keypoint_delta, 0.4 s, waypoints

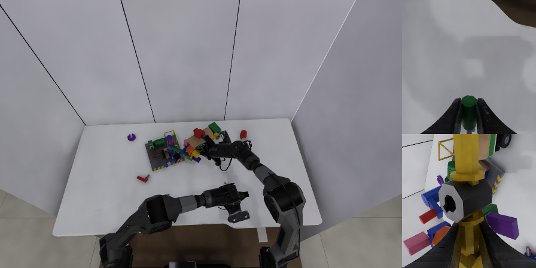R -4 883 508, -68 63 38, 41 75 -52, 16. L 128 987 314, 15 97 20, -96 19 -22, 13. Camera 1071, 0 83 56, 100 1 0

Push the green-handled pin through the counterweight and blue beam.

R500500500506512492494488508 L415431525516491527482491536
